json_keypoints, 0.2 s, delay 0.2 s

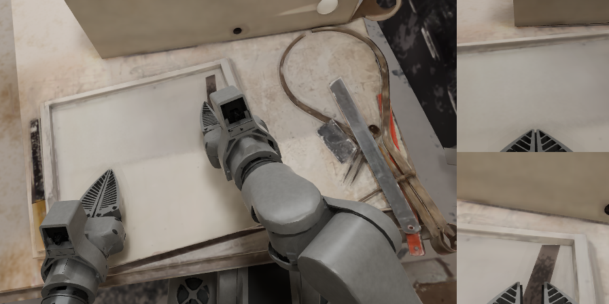R 682 116 65, 72 33 -61, 42 -91 1, 16. L 549 313 25, 83 8 -55, 10 -100 0, 0. Camera 396 63 630, 33 4 -94, 2 -100 -3
{"right": {"points": [595.6, 77.0, 138.8, 674.5, 132.5, 65.3, 689.4, 100.1, 65.5]}, "left": {"points": [449.1, 303.1, 90.8, 550.1, 303.1, 25.3, 548.2, 323.0, 25.4]}}

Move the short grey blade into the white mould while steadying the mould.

{"right": {"points": [499.0, 49.7, 125.8, 577.6, 103.6, 51.2, 591.2, 74.0, 51.2]}, "left": {"points": [446.8, 302.3, 87.4, 546.8, 301.9, 20.3, 544.9, 321.9, 20.3]}}
